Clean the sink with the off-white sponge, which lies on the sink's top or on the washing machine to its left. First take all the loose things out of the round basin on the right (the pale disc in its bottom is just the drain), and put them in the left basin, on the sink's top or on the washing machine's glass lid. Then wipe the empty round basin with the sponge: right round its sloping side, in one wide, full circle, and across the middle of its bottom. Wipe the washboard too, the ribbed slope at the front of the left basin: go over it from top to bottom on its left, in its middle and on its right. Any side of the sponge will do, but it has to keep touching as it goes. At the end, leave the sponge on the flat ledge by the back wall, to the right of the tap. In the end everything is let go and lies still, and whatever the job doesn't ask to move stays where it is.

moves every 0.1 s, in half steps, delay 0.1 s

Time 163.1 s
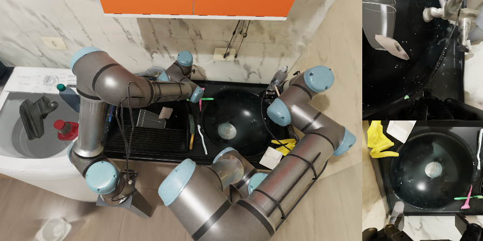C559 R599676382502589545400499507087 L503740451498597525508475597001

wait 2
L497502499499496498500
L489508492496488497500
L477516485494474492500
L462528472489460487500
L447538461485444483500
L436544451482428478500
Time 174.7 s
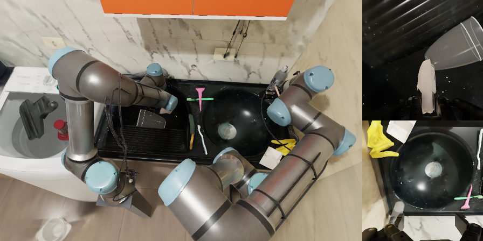C559 R599676382502589545400499507087 L477757431511599505419506558021

L529426495571570512490
L529408490579576515490
L524394486582576517490
L519386480582572517490
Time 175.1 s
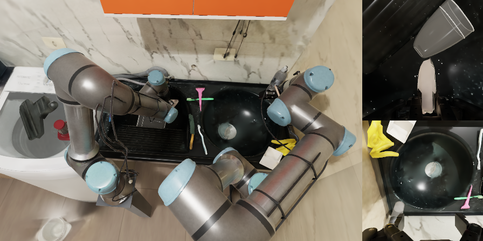C559 R599676382502589545400499507087 L480749430512596527437486576021

L511386477575562517490
L506398475565550515490
L501420479548536512490
L499446485532522506490
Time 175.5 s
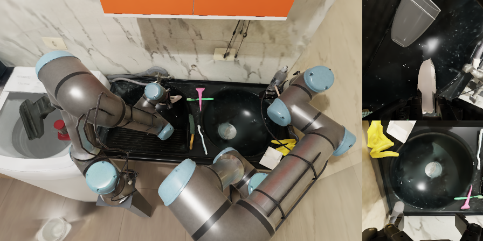C559 R599676382502589545400499507087 L482736428516584552460457581021

L498468492518512505490
L498484496510506502490
L499492498
hold
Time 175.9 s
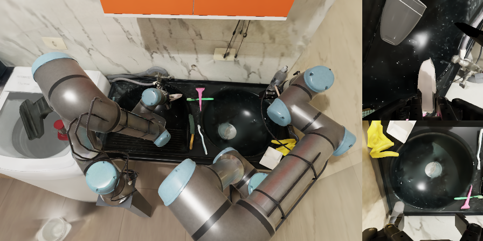C559 R599676382502589545400499507087 L482731426518578560467448579021

hold
hold
hold
hold
